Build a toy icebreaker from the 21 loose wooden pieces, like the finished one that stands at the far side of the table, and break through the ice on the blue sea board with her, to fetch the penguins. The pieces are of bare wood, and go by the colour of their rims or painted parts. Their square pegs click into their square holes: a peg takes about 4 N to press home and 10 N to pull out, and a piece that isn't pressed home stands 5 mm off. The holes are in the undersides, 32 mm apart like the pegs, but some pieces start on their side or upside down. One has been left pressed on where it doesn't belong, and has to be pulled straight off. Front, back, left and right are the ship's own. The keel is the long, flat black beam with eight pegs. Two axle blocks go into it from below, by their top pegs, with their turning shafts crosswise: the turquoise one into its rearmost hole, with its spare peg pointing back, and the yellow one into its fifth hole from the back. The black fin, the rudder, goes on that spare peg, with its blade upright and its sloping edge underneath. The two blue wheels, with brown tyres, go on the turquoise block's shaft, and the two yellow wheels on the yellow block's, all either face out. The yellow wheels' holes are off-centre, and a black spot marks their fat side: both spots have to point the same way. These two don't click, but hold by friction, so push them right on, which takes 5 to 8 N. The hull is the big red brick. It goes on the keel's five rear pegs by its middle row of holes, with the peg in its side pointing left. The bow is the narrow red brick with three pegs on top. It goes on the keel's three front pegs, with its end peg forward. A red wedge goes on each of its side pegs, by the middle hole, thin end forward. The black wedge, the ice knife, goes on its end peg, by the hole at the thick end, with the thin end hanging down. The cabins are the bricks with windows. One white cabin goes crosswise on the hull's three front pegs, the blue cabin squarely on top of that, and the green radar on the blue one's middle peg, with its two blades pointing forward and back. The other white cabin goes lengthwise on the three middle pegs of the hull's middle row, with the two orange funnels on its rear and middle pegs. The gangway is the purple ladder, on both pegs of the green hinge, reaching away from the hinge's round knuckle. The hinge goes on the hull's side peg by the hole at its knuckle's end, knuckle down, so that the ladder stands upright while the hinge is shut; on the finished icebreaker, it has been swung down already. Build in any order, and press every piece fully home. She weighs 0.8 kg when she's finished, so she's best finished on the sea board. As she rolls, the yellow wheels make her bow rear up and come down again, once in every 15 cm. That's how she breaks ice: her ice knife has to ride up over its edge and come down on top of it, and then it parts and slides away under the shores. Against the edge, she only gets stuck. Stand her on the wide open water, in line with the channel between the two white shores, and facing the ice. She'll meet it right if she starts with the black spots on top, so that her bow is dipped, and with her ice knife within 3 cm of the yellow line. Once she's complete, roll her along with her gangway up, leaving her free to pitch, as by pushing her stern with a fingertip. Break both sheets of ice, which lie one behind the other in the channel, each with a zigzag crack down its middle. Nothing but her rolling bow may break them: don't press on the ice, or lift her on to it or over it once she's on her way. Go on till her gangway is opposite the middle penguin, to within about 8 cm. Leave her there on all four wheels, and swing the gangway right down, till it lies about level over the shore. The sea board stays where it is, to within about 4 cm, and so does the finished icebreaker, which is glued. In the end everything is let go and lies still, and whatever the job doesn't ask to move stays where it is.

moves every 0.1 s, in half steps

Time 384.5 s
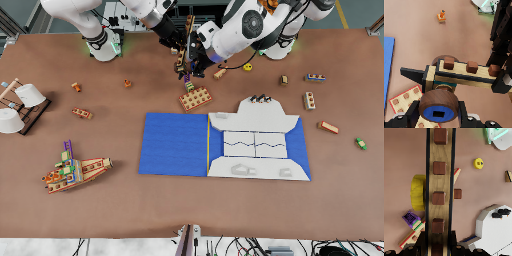C570 R487664401550587503585452482032e368566471 L494667381453583529508472596051e605568442

R497506504 L527482512
R497508504 L527482512
R497508504 L527482512
R496508501 L525484511
R494508501 L523486509
R490510497 L519490507
R488512496 L516496504
